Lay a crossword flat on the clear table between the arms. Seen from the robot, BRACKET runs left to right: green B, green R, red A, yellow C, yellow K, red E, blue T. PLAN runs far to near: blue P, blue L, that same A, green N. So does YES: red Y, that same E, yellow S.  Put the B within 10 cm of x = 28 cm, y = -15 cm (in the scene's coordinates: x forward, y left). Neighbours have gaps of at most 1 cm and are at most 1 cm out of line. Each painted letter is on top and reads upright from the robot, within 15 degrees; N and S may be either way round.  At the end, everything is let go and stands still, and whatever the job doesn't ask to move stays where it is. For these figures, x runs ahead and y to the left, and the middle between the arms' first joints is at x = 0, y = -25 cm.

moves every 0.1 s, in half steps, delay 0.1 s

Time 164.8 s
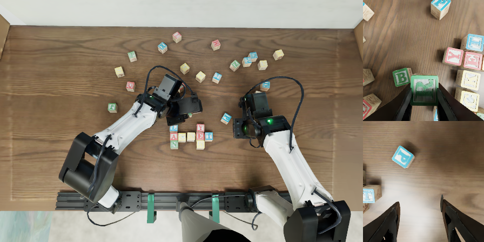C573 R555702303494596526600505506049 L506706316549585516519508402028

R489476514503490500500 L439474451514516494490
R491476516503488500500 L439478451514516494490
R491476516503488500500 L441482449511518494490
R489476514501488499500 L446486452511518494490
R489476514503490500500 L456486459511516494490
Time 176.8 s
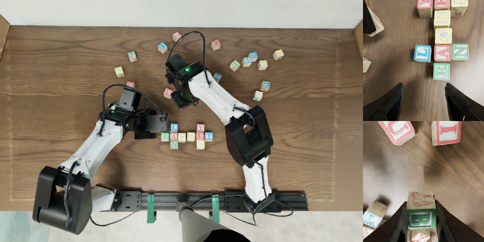C573 R505711331494600505582502558030 L481706305550585515505514401052

R500450503509472505490 L430488571508488515500
R500454503509472505490 L427490571508488515500
R500456503509472505490 L426492573506488517500
R499456504509472505490 L428494570506488517500
R500456506509472505490 L427492571505488518500
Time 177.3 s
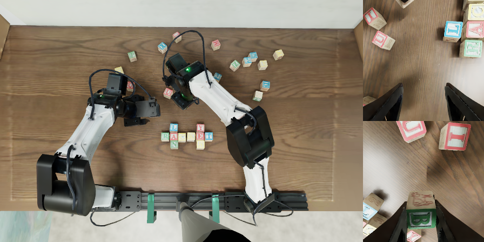C573 R504710331493600505570501571030 L469705317543588520510517402052

R500458506509470505490 L423492570505488518500
R500458506507472507490 L423492570505488518500
R496458499507472507490 L421494569503488517500
R490458493507470507490 L421494569502486518500
R486458489509472505490 L423494565502486518500
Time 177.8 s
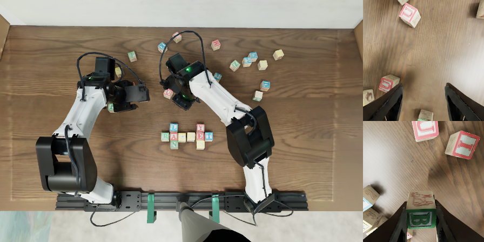C573 R504710330493600505557500582030 L457703330534591523515519403052

R467458468509470505490 L421492563501486520500
R452460449509466505490 L418492566501486520500
R448458448509470508490 L428492556502486518500
R445460448509472508490 L442494538502486518500
R445460448509474508490 L454494525499486518500
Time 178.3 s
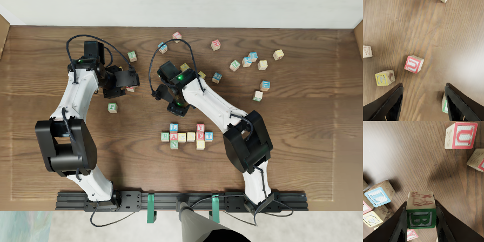C573 R498710323493600504540500592030 L447702342524594525520520404052

R443462444507476507490 L457492522499486518500
R440462438509474505490 L464494518499484518500
R440462441509474505490 L471494511496482519500
R443462444509476505490 L475492506496480519500
R446466446509476505490 L478492506498480517500
